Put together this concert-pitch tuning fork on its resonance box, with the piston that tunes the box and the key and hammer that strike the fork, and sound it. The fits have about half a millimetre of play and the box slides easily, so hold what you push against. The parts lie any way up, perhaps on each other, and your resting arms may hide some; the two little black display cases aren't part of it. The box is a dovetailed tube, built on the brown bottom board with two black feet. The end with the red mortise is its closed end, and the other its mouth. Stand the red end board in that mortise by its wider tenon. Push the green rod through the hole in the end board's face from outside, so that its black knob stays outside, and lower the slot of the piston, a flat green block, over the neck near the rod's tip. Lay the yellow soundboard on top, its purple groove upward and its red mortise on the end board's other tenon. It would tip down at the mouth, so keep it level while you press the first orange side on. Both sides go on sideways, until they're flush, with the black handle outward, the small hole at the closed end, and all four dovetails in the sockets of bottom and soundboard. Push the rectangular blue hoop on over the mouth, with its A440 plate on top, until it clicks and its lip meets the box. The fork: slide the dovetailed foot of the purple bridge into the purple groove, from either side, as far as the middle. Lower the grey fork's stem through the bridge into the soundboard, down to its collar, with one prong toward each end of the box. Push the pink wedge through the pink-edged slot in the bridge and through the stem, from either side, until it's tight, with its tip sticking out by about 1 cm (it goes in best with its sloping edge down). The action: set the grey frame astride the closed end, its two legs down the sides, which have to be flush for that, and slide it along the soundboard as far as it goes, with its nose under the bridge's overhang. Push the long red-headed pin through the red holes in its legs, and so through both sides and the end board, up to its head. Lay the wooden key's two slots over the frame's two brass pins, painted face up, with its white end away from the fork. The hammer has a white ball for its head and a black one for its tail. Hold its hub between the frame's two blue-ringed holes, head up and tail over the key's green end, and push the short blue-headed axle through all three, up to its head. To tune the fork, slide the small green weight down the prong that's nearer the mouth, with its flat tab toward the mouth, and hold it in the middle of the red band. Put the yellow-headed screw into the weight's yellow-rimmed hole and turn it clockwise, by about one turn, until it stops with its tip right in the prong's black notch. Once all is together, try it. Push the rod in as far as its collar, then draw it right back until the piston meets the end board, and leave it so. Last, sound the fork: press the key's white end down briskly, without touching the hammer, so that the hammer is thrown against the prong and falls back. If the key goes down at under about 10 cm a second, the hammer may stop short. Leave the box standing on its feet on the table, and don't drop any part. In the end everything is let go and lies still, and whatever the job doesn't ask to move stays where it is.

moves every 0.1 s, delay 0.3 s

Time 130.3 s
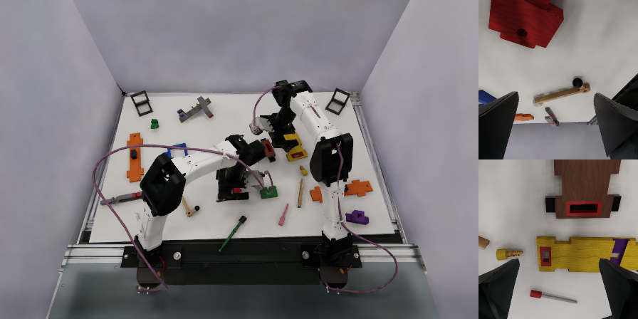C559 R538716399475597492469500595094 L483725354484599498502498400088

L508496508501520507500
L501495504500514507500
L500496503500512506500
L499496501500510506500
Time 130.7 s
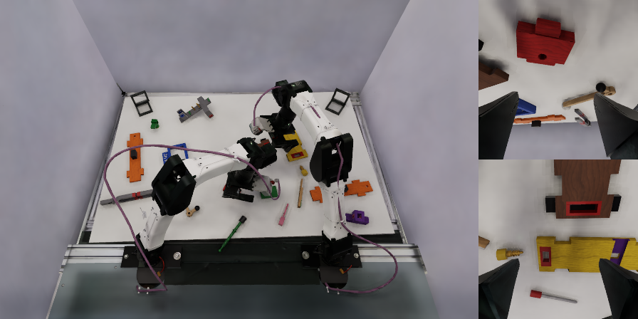C559 R538716399475597492469500595094 L490726358482598505478501403088

L500497501500510506500
L502497501500510506500
L503497502500510506500
L502497502500509506500
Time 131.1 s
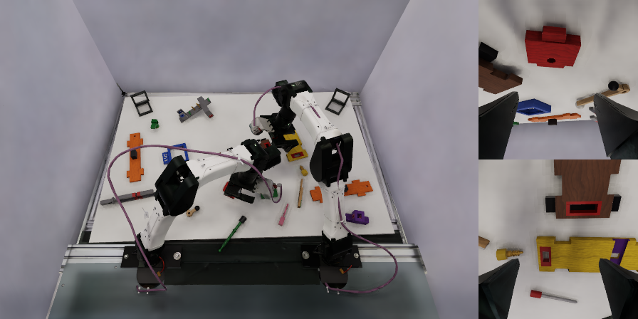C559 R538716399475597492469500595094 L493726359482598509466502406088

L499496501500507506500
L495496500499504505500
L493496499499503505500
L492496498499501505500
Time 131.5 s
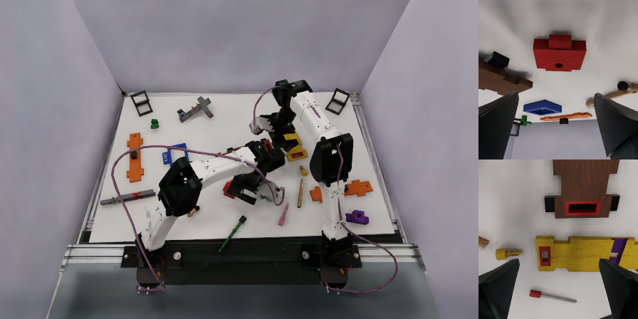C559 R538715399475597492469500595094 L496726360481598512458503409088

L492496498499501505500
L492496498499501505500
L492497498499500504500
L494498497499500504500
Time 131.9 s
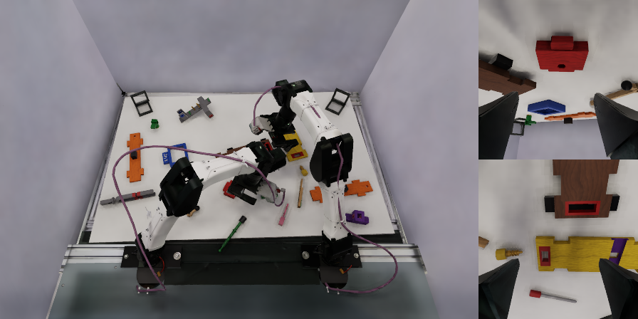C559 R538715399475597492469500595094 L496726360481597513456503410088

L496499498
L498499498
hold
hold
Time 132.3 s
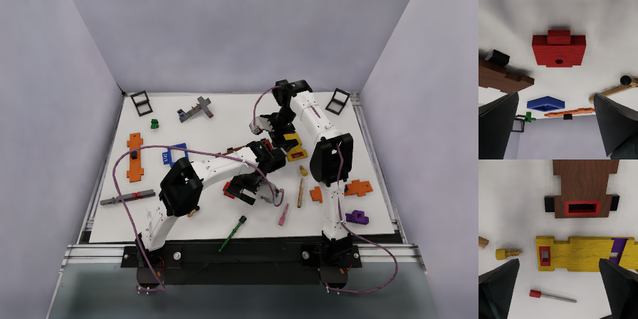C559 R538715399475597492469500595094 L495725360478597512456501410088

hold
hold
hold
hold
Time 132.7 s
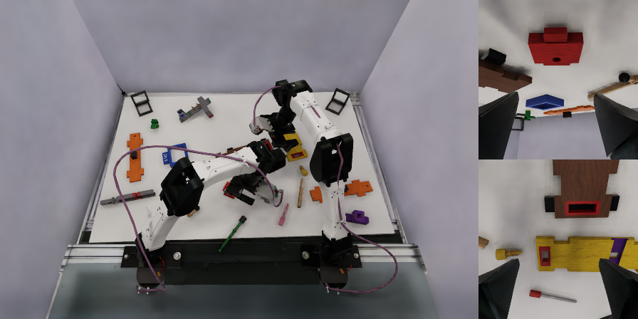C559 R538715399475597492469500595094 L494725360477596512455500411088

L499512501
L497523502
L497524502
L495528501
L498526502
L497527502
L496525502
L496521502
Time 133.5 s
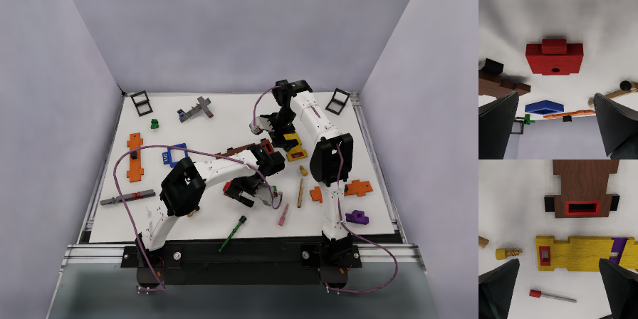C559 R538715399475597492469500595094 L494730360477597512455500411088

L496519502
L495518502
L494517502
L493517502
